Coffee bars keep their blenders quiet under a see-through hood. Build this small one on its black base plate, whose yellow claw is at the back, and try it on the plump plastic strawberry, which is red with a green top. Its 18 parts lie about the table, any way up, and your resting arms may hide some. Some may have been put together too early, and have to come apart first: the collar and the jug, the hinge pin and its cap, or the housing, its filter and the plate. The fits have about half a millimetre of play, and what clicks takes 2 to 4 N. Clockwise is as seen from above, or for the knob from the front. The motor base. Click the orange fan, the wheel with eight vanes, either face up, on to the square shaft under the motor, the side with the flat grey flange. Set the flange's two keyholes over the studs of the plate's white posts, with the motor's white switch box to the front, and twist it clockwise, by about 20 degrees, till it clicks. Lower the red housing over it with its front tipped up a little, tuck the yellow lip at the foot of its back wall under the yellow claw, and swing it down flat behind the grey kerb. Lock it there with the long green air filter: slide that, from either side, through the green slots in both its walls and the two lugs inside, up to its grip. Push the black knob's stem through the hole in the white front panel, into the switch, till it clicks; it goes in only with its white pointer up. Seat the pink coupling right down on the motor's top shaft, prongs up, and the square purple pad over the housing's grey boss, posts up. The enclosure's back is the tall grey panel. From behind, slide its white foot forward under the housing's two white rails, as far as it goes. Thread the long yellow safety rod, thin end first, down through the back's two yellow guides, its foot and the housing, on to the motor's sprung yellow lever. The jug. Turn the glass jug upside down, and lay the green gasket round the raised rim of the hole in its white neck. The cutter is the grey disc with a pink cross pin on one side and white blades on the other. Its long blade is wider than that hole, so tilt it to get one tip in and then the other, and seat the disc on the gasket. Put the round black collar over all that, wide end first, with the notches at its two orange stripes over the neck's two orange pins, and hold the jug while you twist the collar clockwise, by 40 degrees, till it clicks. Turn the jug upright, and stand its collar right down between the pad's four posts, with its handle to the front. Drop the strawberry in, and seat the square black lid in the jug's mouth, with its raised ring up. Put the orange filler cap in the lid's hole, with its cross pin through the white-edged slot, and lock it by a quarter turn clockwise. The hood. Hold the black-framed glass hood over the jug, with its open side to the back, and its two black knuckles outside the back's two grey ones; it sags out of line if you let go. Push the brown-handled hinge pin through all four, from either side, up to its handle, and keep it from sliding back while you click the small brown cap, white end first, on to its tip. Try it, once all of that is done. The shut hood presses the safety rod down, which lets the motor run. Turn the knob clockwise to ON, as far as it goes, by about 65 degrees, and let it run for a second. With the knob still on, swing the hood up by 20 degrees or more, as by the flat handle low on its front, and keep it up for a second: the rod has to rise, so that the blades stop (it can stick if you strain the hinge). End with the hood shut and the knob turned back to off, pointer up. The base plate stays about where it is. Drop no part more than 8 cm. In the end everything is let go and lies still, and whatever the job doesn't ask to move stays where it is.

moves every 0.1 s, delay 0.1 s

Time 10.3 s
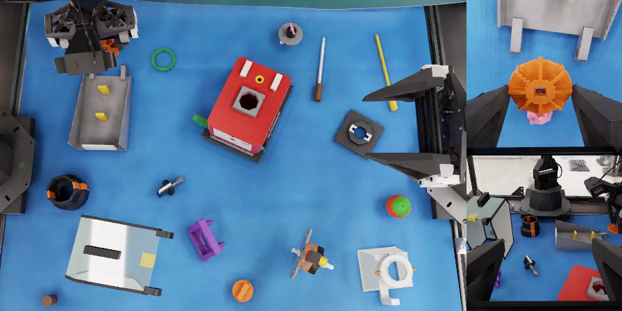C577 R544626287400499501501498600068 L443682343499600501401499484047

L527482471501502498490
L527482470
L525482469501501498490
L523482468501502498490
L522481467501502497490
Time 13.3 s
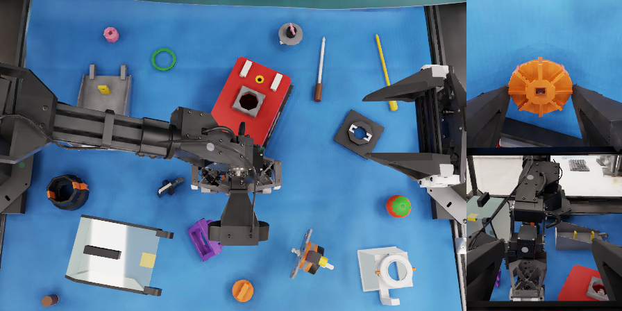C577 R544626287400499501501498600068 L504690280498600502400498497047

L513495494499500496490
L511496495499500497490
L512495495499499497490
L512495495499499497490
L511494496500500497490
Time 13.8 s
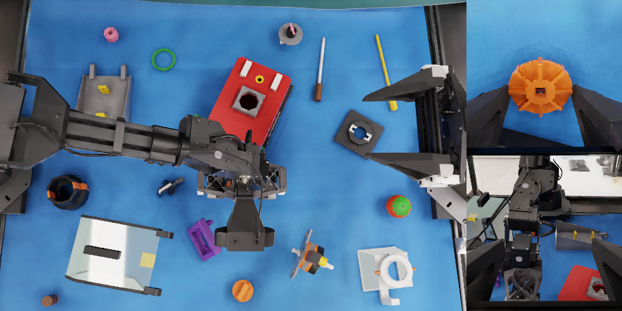C577 R544626287400499501501498600068 L506693278497600502400498497047

L509491497500500496490
L508490498499499496490
L507490499499499497490
L506490500499499497490
L506490500500499497490
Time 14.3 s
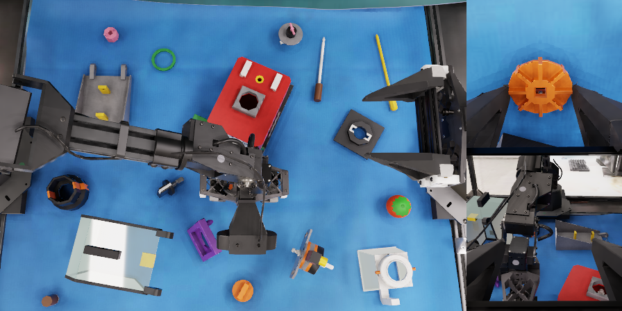C577 R544626287400499501501498600068 L507694277498600502400498498047

L506490500500499497490
L504491500
L503492500
L503493500
L502495500
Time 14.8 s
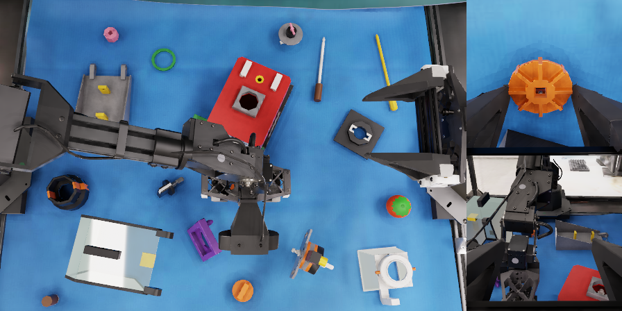C577 R544626287400499501501498600068 L508692277499600502400499497047

L501497500
hold
hold
hold
hold
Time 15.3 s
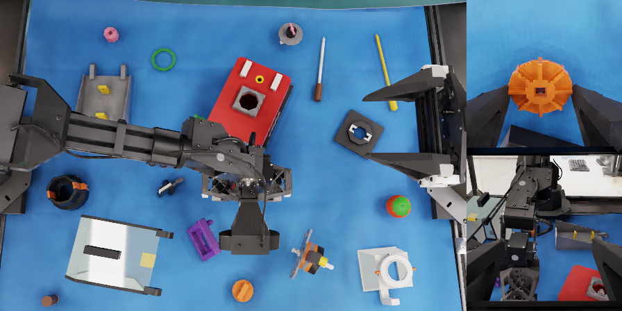C577 R544626287400499501501498600068 L509691277500600502400501497047

L500505500
L500509500
L500509500
L498512500
L496515501
L496514501
L494516501500500503490
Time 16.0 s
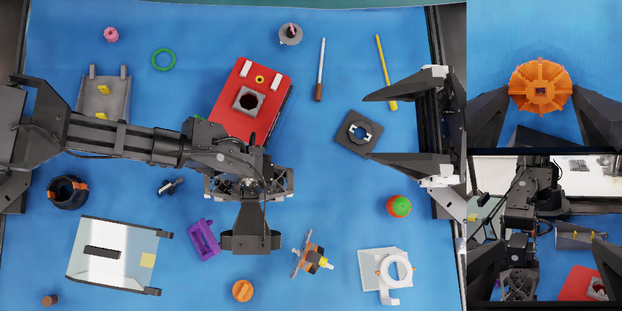C577 R544626287400499501501498600068 L510691277503600502400503497047

L494517501500500504490
L493518501500500504490
L493518500500500504490
L495515501500500503490
L494514501500500503490
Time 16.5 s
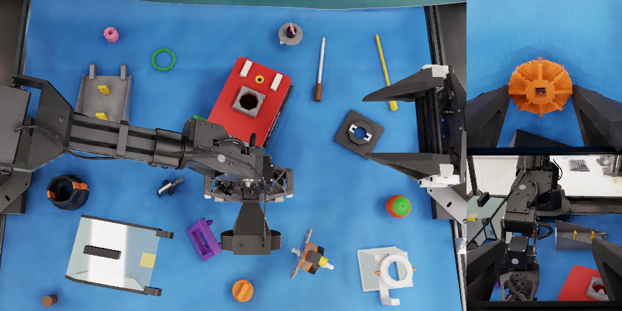C577 R544626287400499501501498600068 L510693277503600502400503497047

L494513501500500503490
L493513501500500504490
L494513501500500504490
L495510501
L496506500
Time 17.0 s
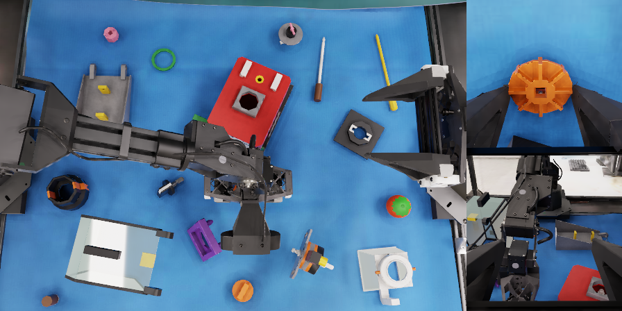C577 R544626287400499501501498600068 L510695277502600502400502496047

L497504500
L497504501
L498504500
L498504500500500501514
L498504500500500501512
L498503500500500501510
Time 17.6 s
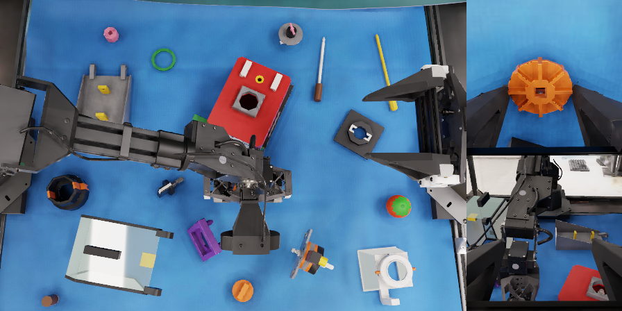C577 R544626287400499501501498600068 L509696277501600502400501496052

hold
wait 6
L500482500
L500462500
L496452508499495498500
L496444516498489494500
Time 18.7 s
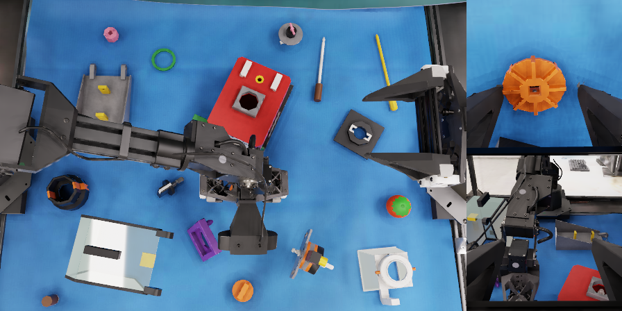C577 R544626287400499501501498600068 L506693277496600502400496496058

L489452525497483493500
L482464532496479494500
L488476524497485495500
L487479522497485495500
L481479522497482495500
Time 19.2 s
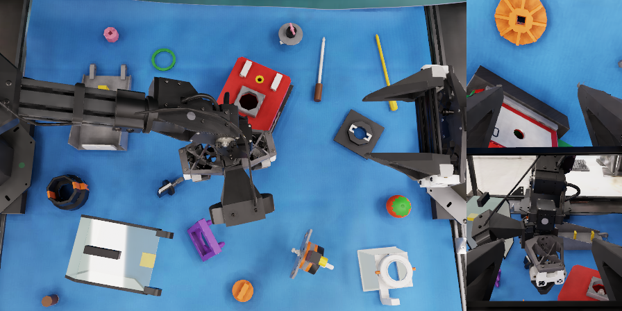C577 R544626287400499501501498600068 L500680286501600497403500474058

L477476524496479494472
L474477528496477494472
L473480526496477494483
L472482524496478495500
L475486521496478495500
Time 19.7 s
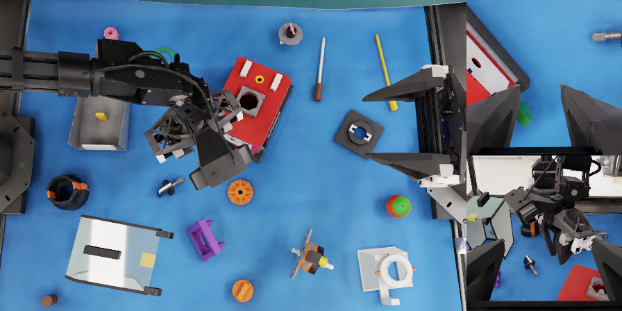C577 R544626287400499501501498600068 L488674295507599493416502446031

L478490520496478495500
L486495519496478495500
L494498519496478495500
L503501518497479495500
L508502518497482496500
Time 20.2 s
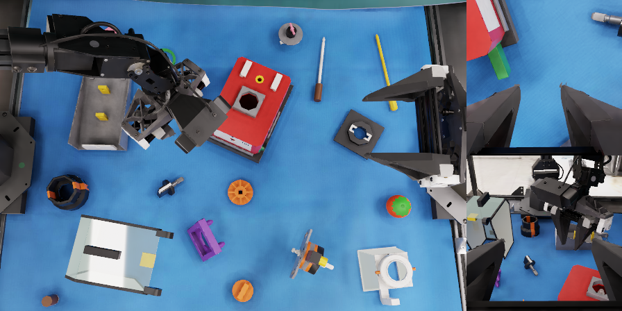C577 R544626287400499501501498600068 L480672303515598490438501421030

L510503515498485497500
L507503511499490498500
L508502509499493498500
L509502509499494498500
L509503510499493499500
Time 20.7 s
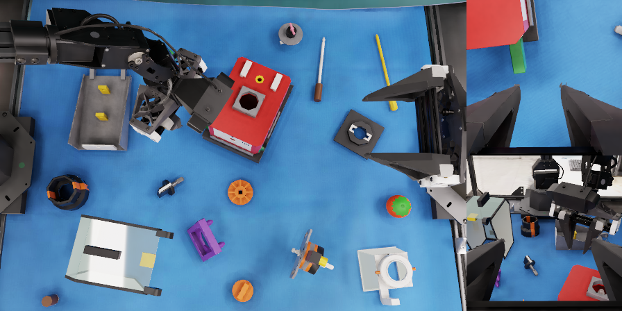C577 R544626287400499501501498600068 L482674307519598490452500412030

L510501510499493498500
L512500510500493497500
L512499510500494497500
L510497508500496498500
L508496507501498498500
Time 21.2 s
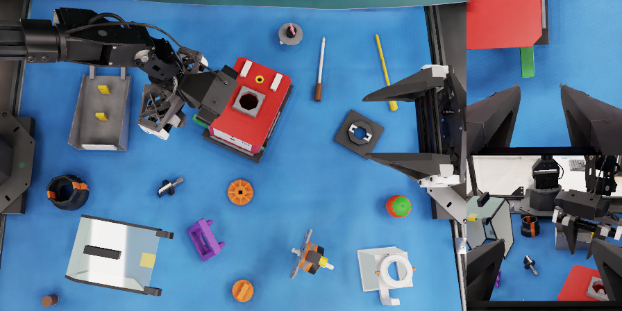C577 R544626287400499501501498600068 L484676309520598490459499409030

L507496505
L506496505
L506496505
L506496505
L505497504
L503497503
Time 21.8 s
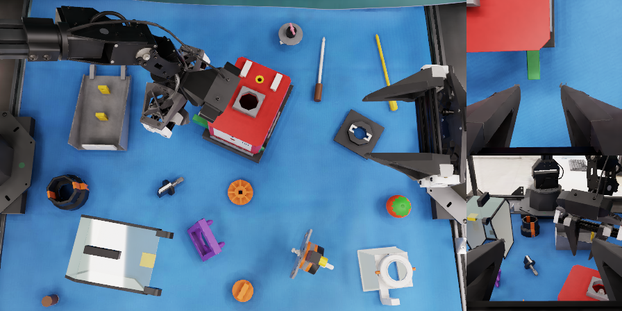C577 R544626287400499501501498600068 L485676310521597490460499408030

L501499502
hold
hold
L503510500
L505518500
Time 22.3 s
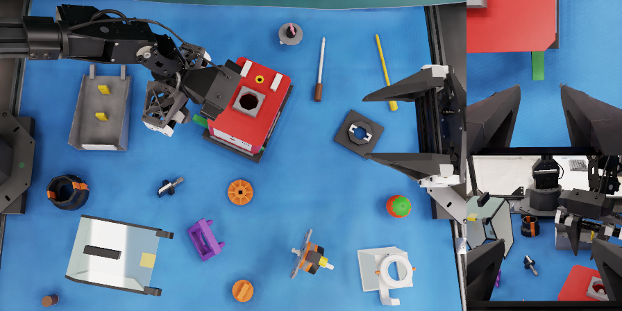C577 R544626287400499501501498600068 L486676310521597491460500408030

L505522498
L502515497
L500513496
L499514496
L499515495
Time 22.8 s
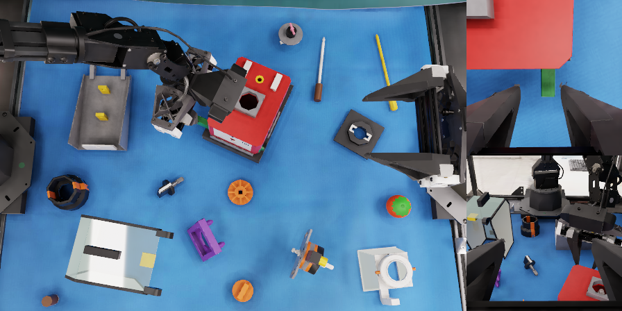C577 R544626287400499501501498600068 L488682311523597492462501408030

L498513494
L497510494
L497509494
L498510493
L498511493
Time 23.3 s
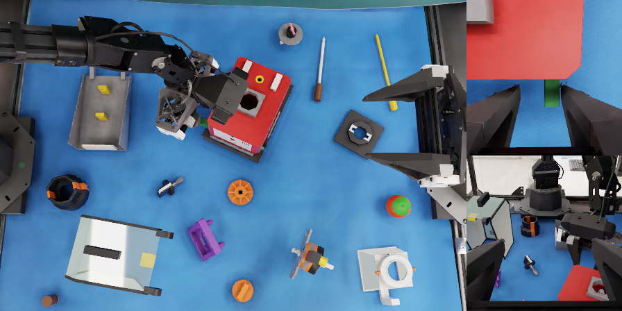C577 R544626287400499501501498600068 L489685312523597492462501407030

L498511493
L497508493
L496506493
L496504493
L496503493
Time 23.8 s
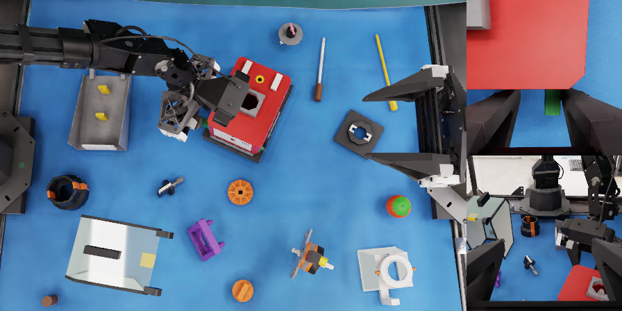C577 R544626287400499501501498600068 L490688312523597492462501407030

L496503493
L496503493
L497503494499502501470
L498501497499501501470
L498501499500500501484
L500499501500500500489
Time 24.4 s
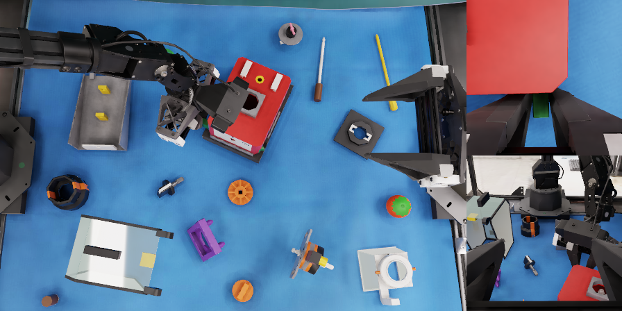C577 R544626287400499501501498600068 L489688309521597490460500408011

L500500502500499500489
L500500502500499500489
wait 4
L497500502
L494500503
L494500504
L493500504
L492500505
L493500504
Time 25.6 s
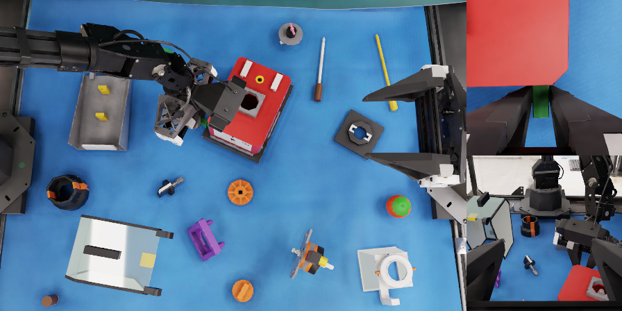C577 R544626287400499501501498600068 L488689310522597491461500408011

L491500504
L491500505
L493499505
L496499503
L496500502
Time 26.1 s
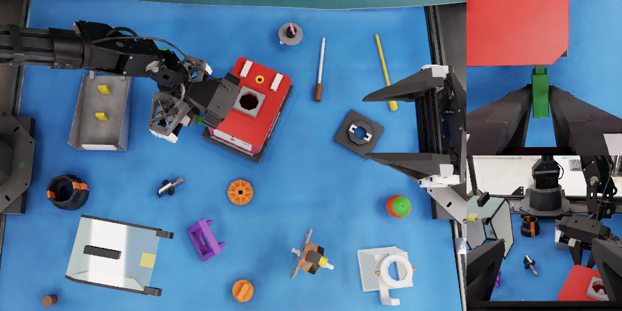C577 R544626287400499501501498600068 L485689311522597490461500408011

L497499502
L497500502
L498500502
L498500501
L499499501
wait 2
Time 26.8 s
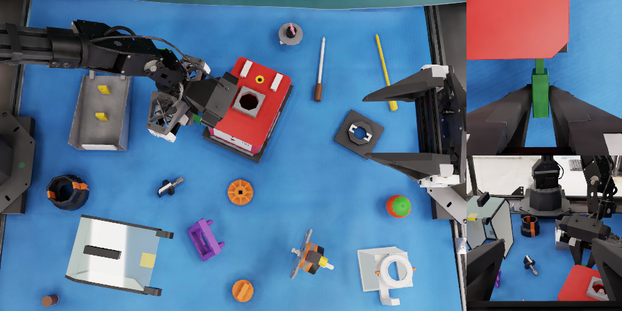C577 R544626287400499501501498600068 L485689311521597490461500408011

hold
L491500505
L483500509
L478500511
L478499510
L478498511
L479498510
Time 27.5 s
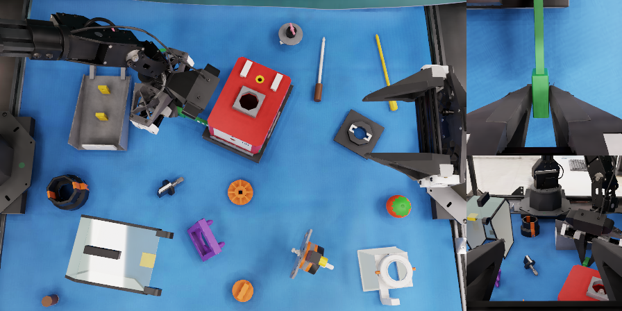C577 R544626287400499501501498600068 L476689315520597490461499408011

L479498510
L480499510
L488499506
L490499505
L490499505
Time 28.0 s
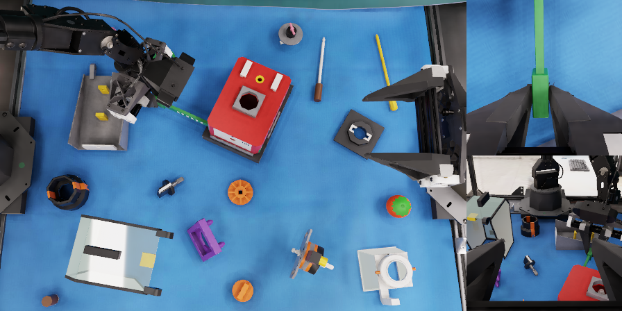C577 R544626287400499501501498600068 L467689320521597490461499408011

L489499505
L493499503
L495499503
L495500502
L494500501
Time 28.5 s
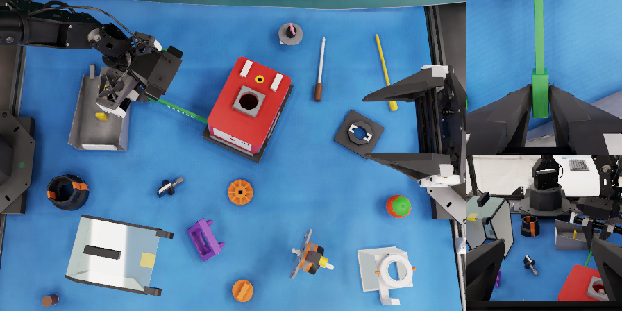C577 R544626287400499501501498600068 L462688322521597491461500408011

L494500501
L495500501
L496500500
L498501499
L500500498
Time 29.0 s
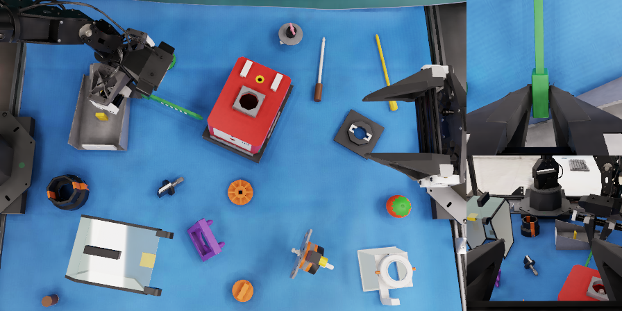C577 R544626287400499501501498600068 L459688324521597491461500408011

L502500497
L502501497
L502501498
L502501497
L501501498
L501501498
L501501498
L501501498
hold
L490488486500505501490
L479476475500510501490
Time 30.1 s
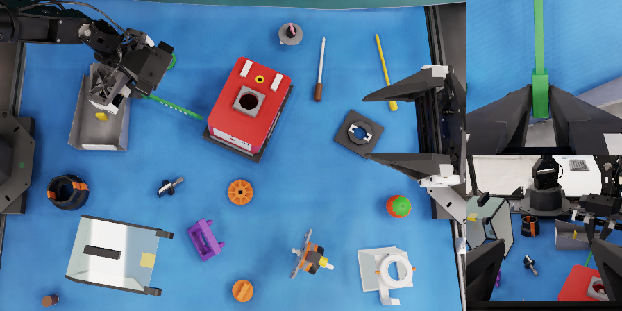C577 R544626287400499501501498600068 L459688323521597491461500408011

L479472466501515502490
L485475464501516502490
L491485473501512502490
L508500482501510502490
L521513489501508502490
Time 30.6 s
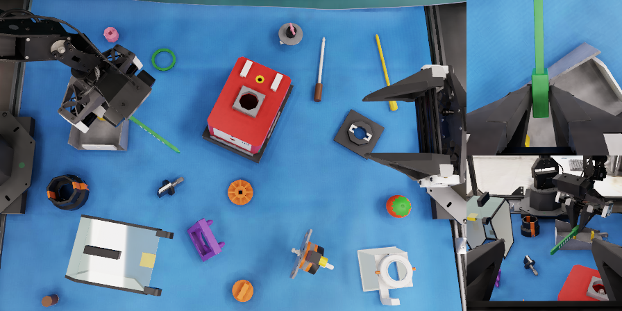C577 R544626287400499501501498600068 L453679310517598487443499418011

L529516491501509502490
L522509496501506500490
L519508498501504500490
L518509498501503499490
L518509496501503500490
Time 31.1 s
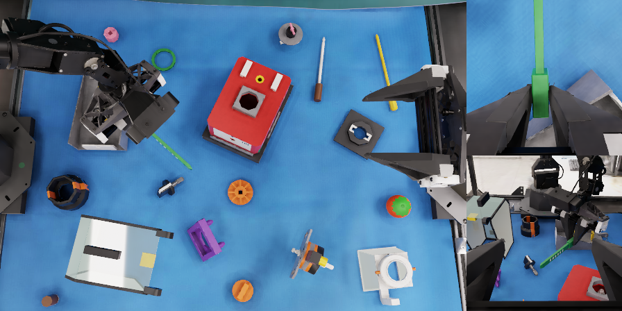C577 R544626287400500501501498600068 L461685307512598486435498424011

L517507497501503499490
L514505498
L511504499500502499490
L510503499
L510503499501502499490
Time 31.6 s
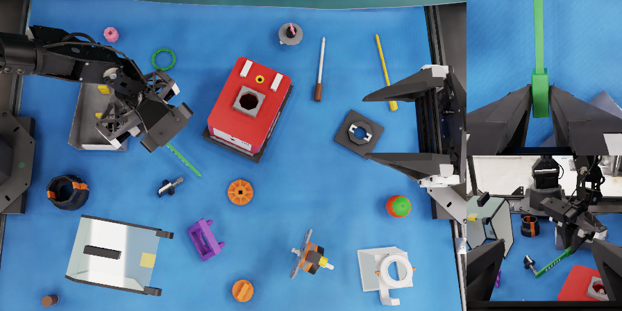C577 R544626287400500501501498600068 L465688305511598486433497426011

L511503499
L511503498501502499490
L508502499
L506499501
L505498501
